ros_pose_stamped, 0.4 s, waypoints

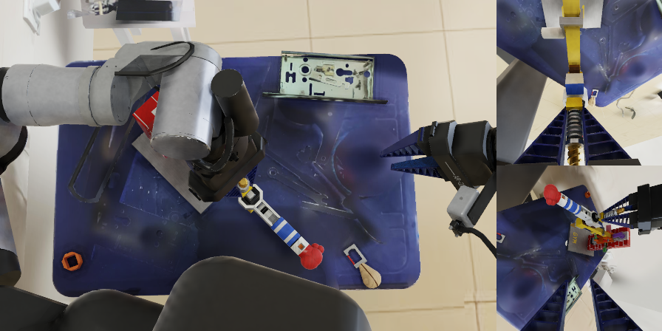R 359 -153 292, -25 73 -64, 24 68 69, 32. L 270 45 239, -12 -23 -97, 88 -48 0, 20. Camera 138 -1 1166, 18 5 -98, 28 -96 0
right_pose: {position: {x: 0.3593, y: -0.1532, z: 0.2916}, orientation: {x: -0.063, y: -0.903, z: -0.393, w: 0.164}}
right_gripper: {position: 0.0319}
left_pose: {position: {x: 0.2700, y: 0.0452, z: 0.2393}, orientation: {x: 0.854, y: 0.504, z: -0.111, w: 0.067}}
left_gripper: {position: 0.0200}

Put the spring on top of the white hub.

right_pose: {position: {x: 0.3591, y: -0.1523, z: 0.2919}, orientation: {x: -0.063, y: -0.903, z: -0.393, w: 0.163}}
right_gripper: {position: 0.0316}
left_pose: {position: {x: 0.2672, y: 0.0402, z: 0.2393}, orientation: {x: 0.853, y: 0.505, z: -0.112, w: 0.069}}
left_gripper: {position: 0.0000}
